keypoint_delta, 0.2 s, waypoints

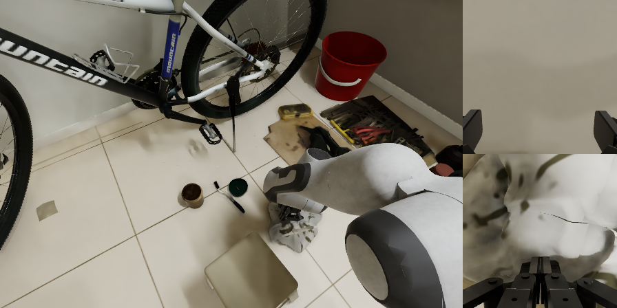R 196 868 329, -16 97 -18, 49 -8 -87, 1. L -390 601 -76, 0 100 -1, 48 -1 -88, 85. Camera 903, 0 82 58, 100 0 0

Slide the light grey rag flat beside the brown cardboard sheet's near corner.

R482523514508501489503500497
